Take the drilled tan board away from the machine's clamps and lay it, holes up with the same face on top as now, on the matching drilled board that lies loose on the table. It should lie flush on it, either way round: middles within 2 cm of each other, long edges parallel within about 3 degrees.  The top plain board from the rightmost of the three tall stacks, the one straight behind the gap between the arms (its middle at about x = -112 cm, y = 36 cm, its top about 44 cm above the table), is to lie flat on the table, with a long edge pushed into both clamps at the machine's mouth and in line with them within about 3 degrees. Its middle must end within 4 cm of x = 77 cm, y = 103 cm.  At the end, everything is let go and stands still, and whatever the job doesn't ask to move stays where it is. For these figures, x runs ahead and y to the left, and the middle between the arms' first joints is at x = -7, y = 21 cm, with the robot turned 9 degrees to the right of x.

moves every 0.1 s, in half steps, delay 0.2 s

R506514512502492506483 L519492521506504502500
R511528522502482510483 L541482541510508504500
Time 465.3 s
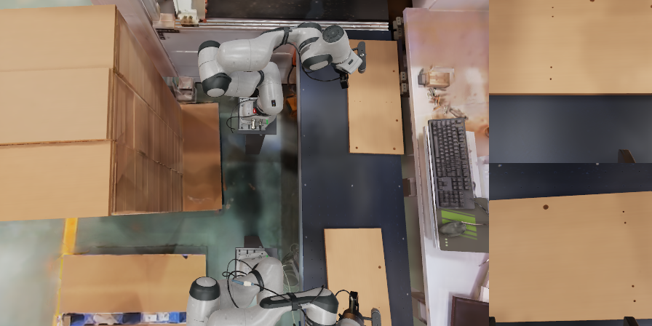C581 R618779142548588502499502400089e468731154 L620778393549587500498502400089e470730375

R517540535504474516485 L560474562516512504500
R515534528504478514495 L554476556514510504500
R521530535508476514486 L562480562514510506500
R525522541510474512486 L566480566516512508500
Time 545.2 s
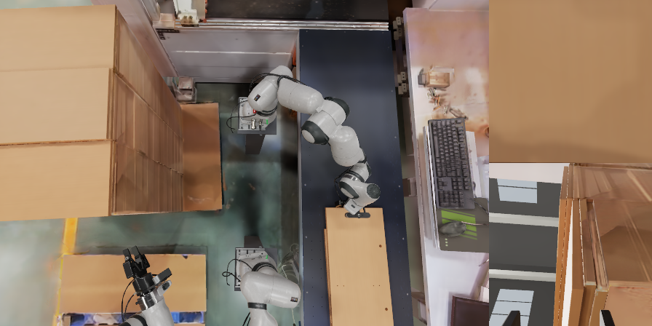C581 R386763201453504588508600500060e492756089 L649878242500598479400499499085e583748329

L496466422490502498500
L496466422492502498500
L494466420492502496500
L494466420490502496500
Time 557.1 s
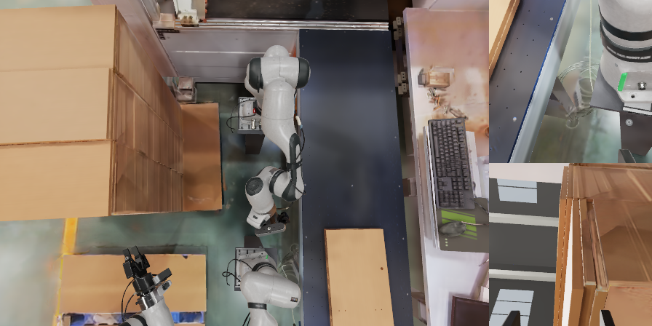C581 R386763201453504588508600500060e492756089 L537799216530581450405520475090e530705359

L427474528500496516500
L423474530499496518500
L411470529499496522500
L431474528500498516500
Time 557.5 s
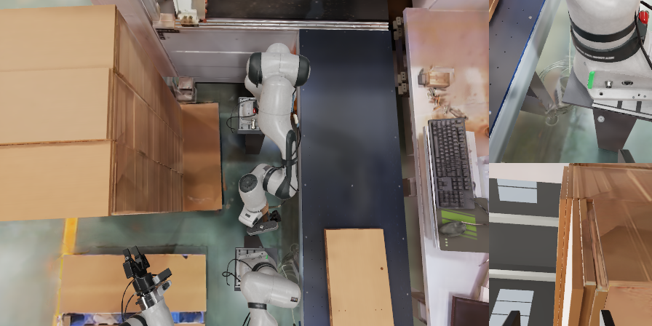C581 R386763201453504588508600500060e492756089 L526795217524582449404512475090e529705361

L429472528502498516500
L425470528501498518500
L413466527501498522500
L431470524502498516500
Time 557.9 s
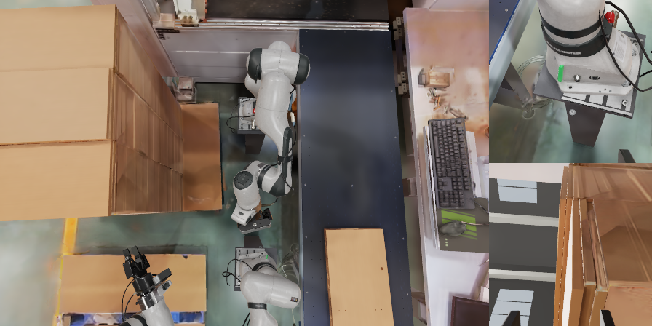C581 R386763201453504588508600500060e492756089 L515792219516584448403503475089e529704364

L431468524504500516500
L427466522503500518500
L415460523503502520500
L433468520504502514500
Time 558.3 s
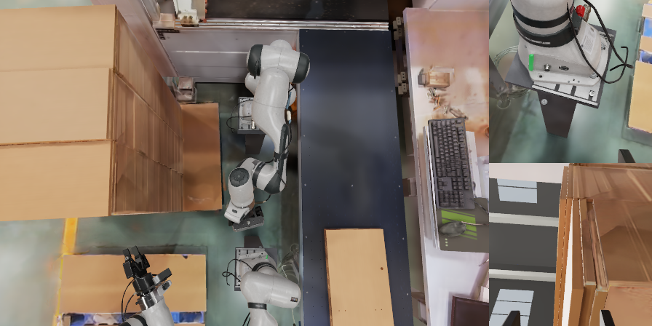C581 R386763201453504588508600500060e492756089 L505789221509585448404494474089e529704366

L431466522504504514500
L427464522506504516500
L415460525505504520500
L433466522504504514500
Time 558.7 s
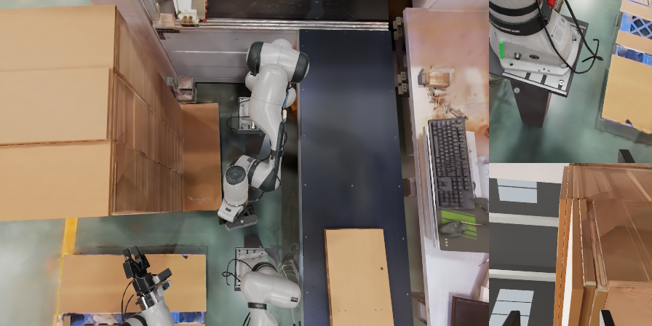C581 R386763201453504588508600500060e492756089 L494785223500586449404485475089e529703367

L431466524504504516500
L427464526505506518500
L417460529507506520500
L437466524506506514500
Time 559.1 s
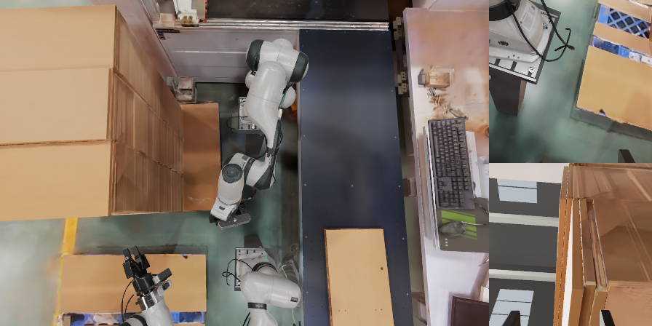C581 R386763201453504588508600500060e492756089 L482780225489586450406474476089e528703368

L435464526506506514500
L429460528506506516500
L419456532505506520500
L437464528506506516500
